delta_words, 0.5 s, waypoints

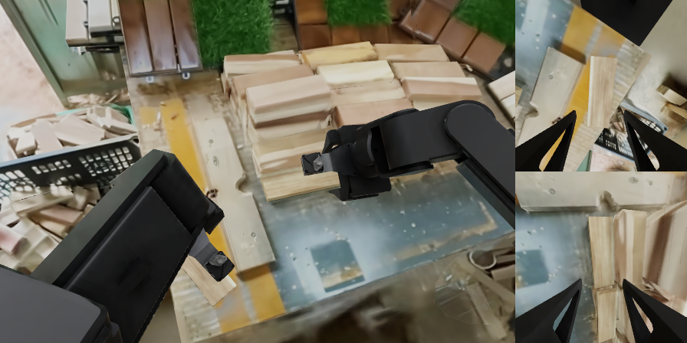R 185 497 258, -24 94 22, -20 -27 94, 61. L -42 517 132, 19 97 -12, -69 4 -73, 70. Camera 583, 11 89 45, 99 -12 0

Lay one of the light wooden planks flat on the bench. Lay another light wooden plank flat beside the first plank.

R left 11 down 7 away 5 tipnear 1 ccw 2 tipright 3 open 2 L right 1 down 2 away 7 tipnear 1 cw 5 tipleft 3 open 1
